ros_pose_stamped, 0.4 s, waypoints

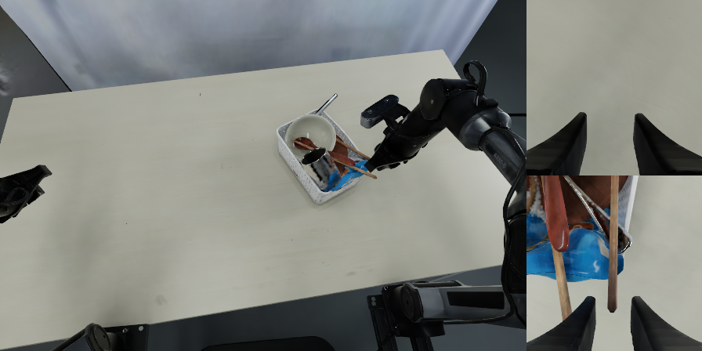R 284 -306 150, 10 7 -99, 45 -89 -1, 22. L 288 410 184, 48 10 -87, 49 -86 17, 30. Camera -8 -2 718, 46 -6 -89, -14 -99 0
right_pose: {position: {x: 0.2835, y: -0.3057, z: 0.1501}, orientation: {x: -0.971, y: -0.230, z: -0.057, w: 0.021}}
right_gripper: {position: 0.0224}
left_pose: {position: {x: 0.2878, y: 0.4099, z: 0.1845}, orientation: {x: 0.929, y: 0.268, z: 0.254, w: 0.017}}
left_gripper: {position: 0.0301}

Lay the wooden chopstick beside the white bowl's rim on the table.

right_pose: {position: {x: 0.2862, y: -0.3053, z: 0.1294}, orientation: {x: -0.972, y: -0.229, z: -0.057, w: 0.020}}
right_gripper: {position: 0.0000}
left_gripper: {position: 0.0302}
